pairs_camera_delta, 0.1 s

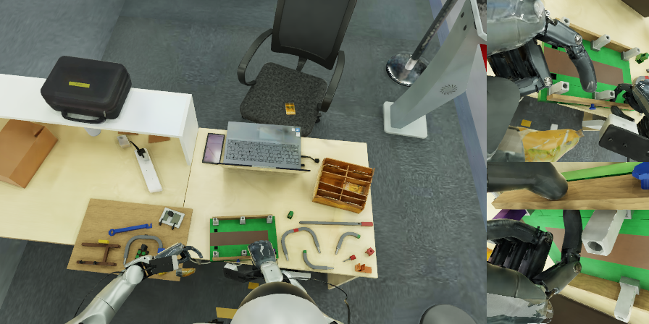R 35 366 1257, -10 32 94, -29 -91 28, 8, tips 30 116 121, 18 131 130, 2 107 74, -19 110 78, -39 109 74. L -156 344 1099, 85 53 10, -39 73 -56, 39, tips 55 -108 117, 60 -153 130, 28 -105 68, 7 -114 72, -12 -119 68. Camera 1320, 1 -46 -89

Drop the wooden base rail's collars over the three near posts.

R: position x=+0 y=+0 z=+0 rotation rx=-0.1 ry=+0.0 rz=-0.1 grip=-8 thumb thumb_x=+0 thumb_y=+0 thumb_z=+0 index index_x=+0 index_y=+0 index_z=+0 ring ring_x=+0 ring_y=+0 ring_z=+0 | L: rotation rx=+0.0 ry=+0.0 rz=+0.1 grip=+4 thumb thumb_x=+0 thumb_y=+0 thumb_z=+0 index index_x=+0 index_y=+0 index_z=+0 ring ring_x=+0 ring_y=+0 ring_z=+0
